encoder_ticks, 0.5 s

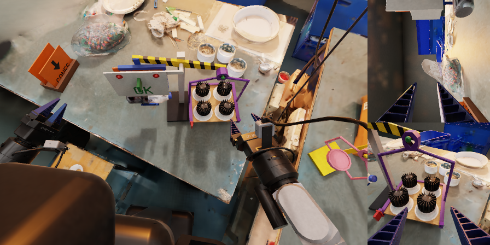R joints 54 -82 -33 -135 40 4 24, 390 -336 206, 89 33 -32, 36 -93 4, 71. L joints 34 37 15 -134 -51 -16 86, 367 273 219, 91 -42 -1, -1 0 -100, 36. Camera 146 -165 762, 35 4 -94, 11 -99 0
2666,1113,1675,516,2499,2090,2326,71,2431,2472,2217,519,1466,1867,3031,36

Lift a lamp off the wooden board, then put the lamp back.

2672,1115,1669,514,2499,2088,2325,72,2431,2472,2217,519,1466,1867,3031,36
